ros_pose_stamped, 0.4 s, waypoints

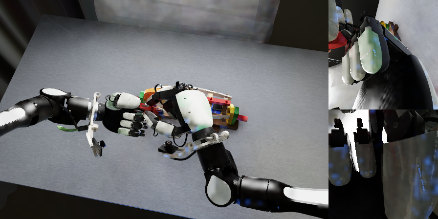R 390 89 197, 8 100 -1, -97 8 -24, 9, tips 39 90 66, 42 58 73, 24 77 -1, 40 74 -13, 55 71 -26. L 388 88 199, 15 -71 68, 13 -67 -73, 58, tips 18 -113 85, 20 -32 92, 15 -74 14, 32 -73 3, 49 -72 -7. Camera 152 16 750, 40 6 -92, 14 -99 0
right_pose: {position: {x: 0.3895, y: 0.0893, z: 0.1974}, orientation: {x: -0.542, y: 0.459, z: 0.411, w: 0.572}}
right_gripper: {position: 0.0090}
right_thumb: {thumb_x: 0.0387, thumb_y: 0.0899, thumb_z: 0.0658}
right_index: {index_x: 0.0421, index_y: 0.0581, index_z: 0.0731}
right_middle: {middle_x: 0.0239, middle_y: 0.0770, middle_z: -0.0006}
right_ring: {ring_x: 0.0397, ring_y: 0.0741, ring_z: -0.0133}
right_little: {little_x: 0.0549, little_y: 0.0713, little_z: -0.0260}
left_pose: {position: {x: 0.3880, y: 0.0881, z: 0.1987}, orientation: {x: -0.042, y: 0.395, z: -0.914, w: 0.087}}
left_gripper: {position: 0.0578}
left_thumb: {thumb_x: 0.0176, thumb_y: -0.1130, thumb_z: 0.0848}
left_index: {index_x: 0.0202, index_y: -0.0317, index_z: 0.0920}
left_middle: {middle_x: 0.0155, middle_y: -0.0736, middle_z: 0.0135}
left_ring: {ring_x: 0.0319, ring_y: -0.0734, ring_z: 0.0027}
left_little: {little_x: 0.0491, little_y: -0.0724, little_z: -0.0068}

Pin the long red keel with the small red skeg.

right_pose: {position: {x: 0.3895, y: 0.0893, z: 0.1974}, orientation: {x: -0.542, y: 0.460, z: 0.411, w: 0.571}}
right_gripper: {position: 0.0212}
right_thumb: {thumb_x: 0.0387, thumb_y: 0.0900, thumb_z: 0.0658}
right_ring: {ring_x: 0.0396, ring_y: 0.0741, ring_z: -0.0134}
right_little: {little_x: 0.0548, little_y: 0.0712, little_z: -0.0260}
left_gripper: {position: 0.0141}
left_ring: {ring_x: 0.0320, ring_y: -0.0734, ring_z: 0.0028}
